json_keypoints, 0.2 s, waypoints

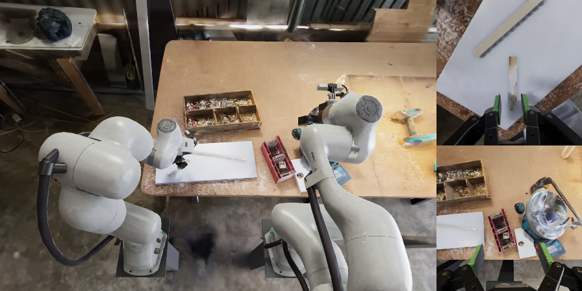R 348 -355 396, 46 2 -89, 2 -100 -2, 88. L 318 186 66, 0 1 -100, -69 -72 -1, 36. Camera -186 10 1229, 46 -1 -89, 1 -100 2
{"right": {"points": [293.4, -357.6, 502.7, 347.3, -300.9, 396.9, 349.6, -408.5, 395.2]}, "left": {"points": [318.1, 184.9, 186.0, 298.9, 165.8, 65.8, 337.7, 206.1, 66.2]}}

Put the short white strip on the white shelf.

{"left": {"points": [319.5, 181.7, 186.4, 299.8, 162.1, 66.3, 338.9, 202.1, 66.4]}}
